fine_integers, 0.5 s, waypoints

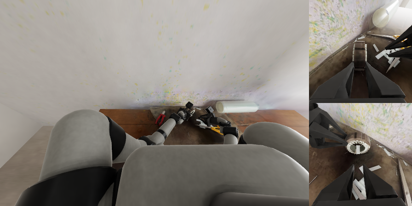R 477 -322 70, 66 48 -58, 59 -80 1, 23. L 525 -230 73, 51 -69 -50, -80 -60 0, 27. Base. Camera 64 60 681, 69 0 -72, -1 -100 -1
47688,-32177,6998,-24410,-8112,-12595,2304,52527,-22979,7256,21383,-10706,12247,2713,0,0,0

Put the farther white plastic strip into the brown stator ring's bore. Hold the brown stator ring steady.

47500,-32115,6866,-24332,-8121,-12647,2463,52471,-22969,7160,21390,-10698,12212,2487,-7,-2,5
